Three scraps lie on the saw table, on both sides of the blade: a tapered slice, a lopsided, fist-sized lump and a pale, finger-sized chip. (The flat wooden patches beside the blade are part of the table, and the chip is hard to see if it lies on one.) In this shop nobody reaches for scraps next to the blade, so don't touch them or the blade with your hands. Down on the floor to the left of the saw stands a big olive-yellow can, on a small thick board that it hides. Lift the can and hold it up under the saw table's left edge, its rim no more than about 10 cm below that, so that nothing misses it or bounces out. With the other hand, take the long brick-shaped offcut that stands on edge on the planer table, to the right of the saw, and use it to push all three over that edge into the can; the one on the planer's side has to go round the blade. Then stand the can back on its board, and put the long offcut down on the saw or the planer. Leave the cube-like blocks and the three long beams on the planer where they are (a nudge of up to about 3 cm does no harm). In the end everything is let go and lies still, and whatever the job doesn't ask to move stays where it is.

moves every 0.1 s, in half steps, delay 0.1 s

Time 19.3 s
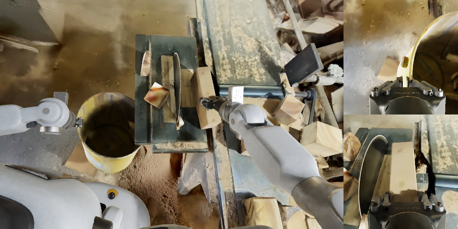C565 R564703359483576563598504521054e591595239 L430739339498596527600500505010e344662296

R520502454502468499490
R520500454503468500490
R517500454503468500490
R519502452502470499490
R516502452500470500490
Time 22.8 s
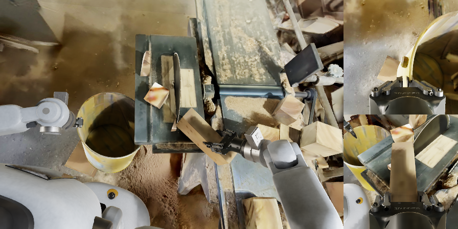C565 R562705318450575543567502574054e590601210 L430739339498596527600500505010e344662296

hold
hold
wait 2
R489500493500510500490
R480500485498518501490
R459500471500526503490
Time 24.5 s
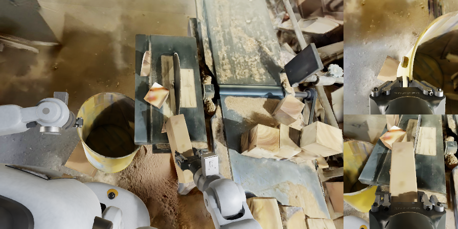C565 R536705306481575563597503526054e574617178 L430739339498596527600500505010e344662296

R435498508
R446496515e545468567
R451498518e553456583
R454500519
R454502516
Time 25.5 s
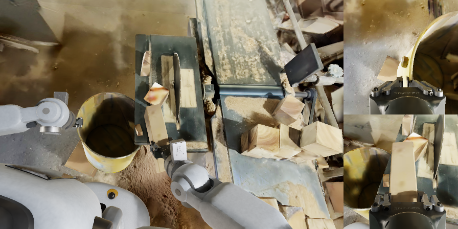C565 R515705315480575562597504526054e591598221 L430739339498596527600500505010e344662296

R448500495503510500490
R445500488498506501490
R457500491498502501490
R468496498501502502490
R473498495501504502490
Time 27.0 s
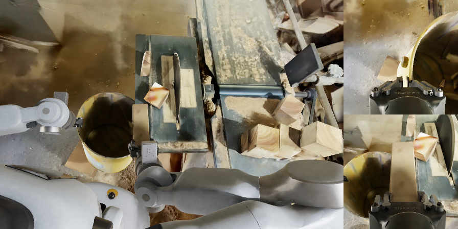C565 R500705314489575565599504511054e588601257 L430739339498596527600500505010e344662296

R496498498
R496498498
R496498498
R494498499
R494500499
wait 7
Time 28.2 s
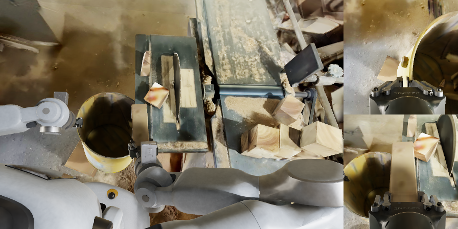C565 R499705314489575565599504512054e588601256 L430739339498596527600500505010e344662297

R523498497500506500490 L500498520
R546498494500512500490 L499498541
R565496495500518500490 L498498562
R566496494500520500490 L497496571e509480541
R569496497500522500490 L496498569e509476544
R567496498500522500490 L495498568
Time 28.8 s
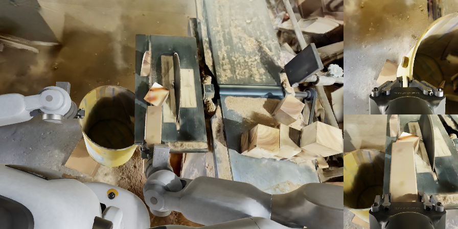C565 R512704313497575566600505499054e591600245 L430738350499596527600500505010e345660302

R548494526500522500490 L493500566
R532496551500522500490 L496500566
R510488574504516499490 L497496568e513482536
R501492573504512499490 L497496571e512476541
R493494569503506500490 L493496566
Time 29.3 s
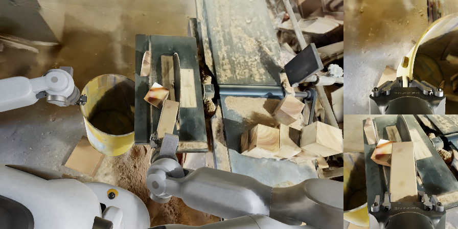C565 R521704322509576565598505480054e590599248 L430738365499596527600499505010e348657309

R493494566 L490498559
R493494566502502499490 L496500534
R490492569 L501500514e500480520
R488492565 L504500505e496474521
R485492562503496500490 L499498506
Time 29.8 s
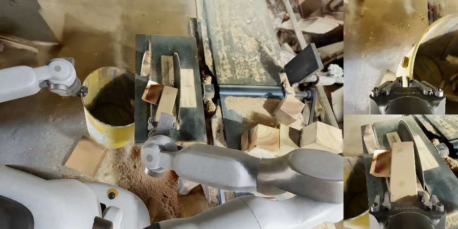C565 R519704337511576564597505477054e586599261 L429738373499596527600500505010e350653314

R474494554502482499490 L493498508
R464494548502470499490 L493498508
R480492533504482499490 L496498508e498482514
R486492521503492498490 L497498505e497478515
R478498514499492498490 L497498505
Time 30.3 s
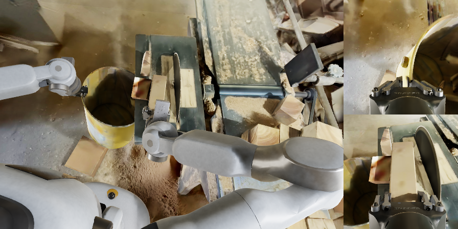C565 R512703346502575566600505492054e583598267 L429738374499596527600500505010e349650316

R470496516500492500490 L498498504
R481492518
R484494512503496500490 L498498504
R486494508 L498498504e500484513
R485494510 L501498504e498480514
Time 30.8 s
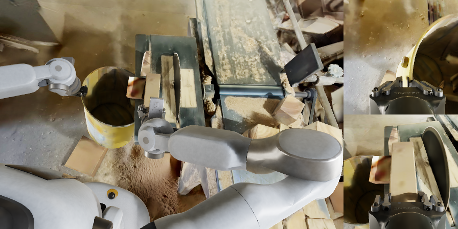C565 R507704348499575566600504497054e581598271 L429738374498596527600500505010e349649317

R486494508500498500490 L499498506
R486494508501496502490 L499498506
R487494510 L498498504
R489496509 L498498504
R493496508 L498498504e500484510
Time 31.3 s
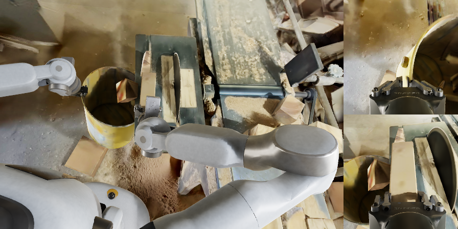C565 R503703348496575566600505500054e580598273 L429738374499596527600500505010e349647319

R498496507e493492508 L498498504e500484510
R502494509e497490505 L499498506
R503494508 L499492511503498500488
R505496506 L502494509502498499485
R505496506 L505494509502500499485
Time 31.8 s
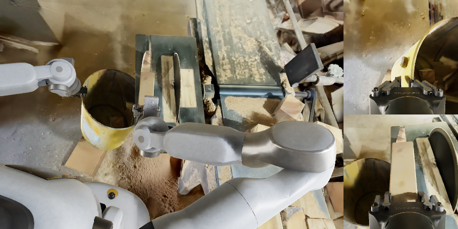C565 R502703348496575566600505500054e579597274 L428738373498596527600501505016e349645320

R503496508 L503494508502500499485
R503496508 L502494509
R503496508 L502494506
R502496506 L502494506
R524494514 L501494527
R544494521502504499490 L499494547
R561494536500510497490 L496492566
R557496544502510499490 L494490573
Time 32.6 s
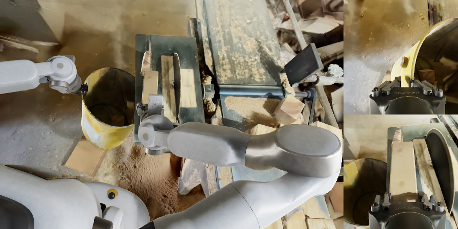C565 R507703351497575566600505499054e580596272 L429738378498596527600501504016e350645321

R534492560503508500490 L494490576
R519490569502506499490 L494490573
R501488576 L493492572
R495490575503504500490 L493492572e524482527
R497492574 L494490573e525478529
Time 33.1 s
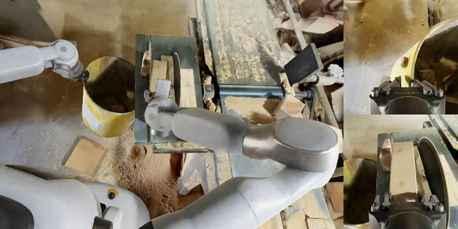C565 R512703365501575566600504494054e578595276 L428738394498596527600500504016e355644326

R494492573500504500490 L491488573
R494492573 L491492566
R494490576503504500490 L490494559
R481490560503500500490 L492494539
R468492543503496500490 L495494519e505478513
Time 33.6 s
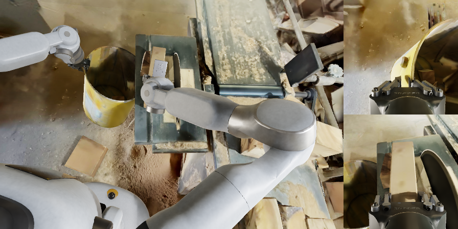C565 R510702381503575566600504491054e572597285 L426737408498596527600500505016e361641331

R473494524 L499496508e500476513
R474494513500496500490 L501494507
R475496510500494500490 L497492510
R470494511501494502490 L496490511
R479492509 L496492511
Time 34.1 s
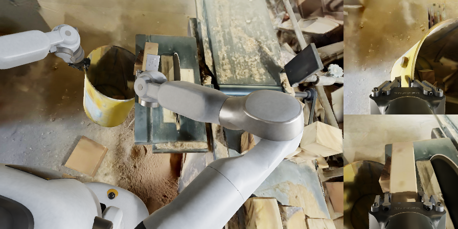C565 R502703385499575566600504496054e567597290 L427737408498596527600500505016e362639333

R486492508502498499490 L497492510e501476512
R486494508 L497492510e500474513
R486494508500498500490 L497490512
R488494507501498502490e491488507 L496490511
R489492509e491486507 L497492510
